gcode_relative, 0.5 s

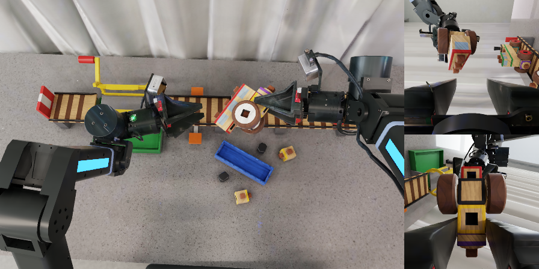R 395 -109 323, 22 93 -28, -13 31 94, 31. L 401 15 272, 16 -98 7, 0 -7 -100, 46. Camera 150 3 845, 33 1 -94, -1 -100 -1

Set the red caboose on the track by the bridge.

T1 G91 G1 X11.4 Y6.4 Z-9.8 A4.5 B16.3 C-5.4 S0.5
T2 G91 G1 X10.6 Y4.1 Z4.7 A-4.0 B17.9 C-0.5 S46.8
